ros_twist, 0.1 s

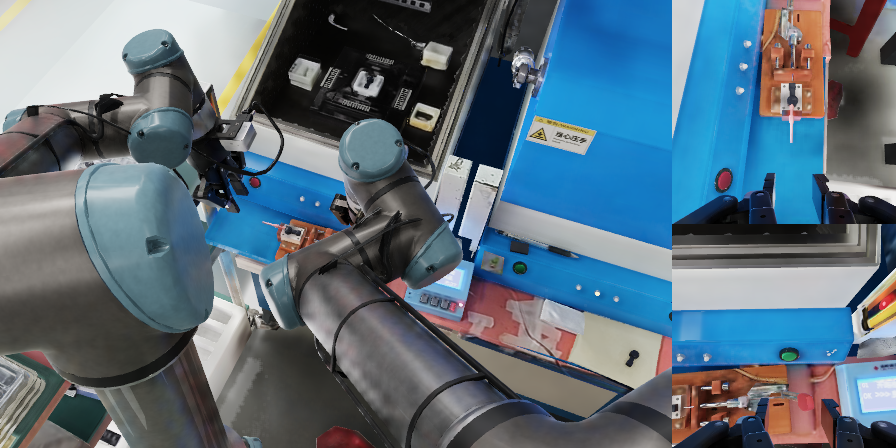R 519 74 112, 24 0 -97, -3 -100 -1, 47. L 511 326 96, 0 -25 -97, -100 -7 1, 34. Camera 15 -50 937, 51 20 -84, 36 -93 0

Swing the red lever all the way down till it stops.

right_twist: {linear: {x: 0.003, y: 0.057, z: -0.025}, angular: {x: -0.07, y: 0.00, z: -0.07}}
right_gripper: {position: 0.047}
left_twist: {linear: {x: 0.000, y: 0.000, z: 0.000}, angular: {x: 0.00, y: 0.00, z: 0.00}}
left_gripper: {position: 0.034}
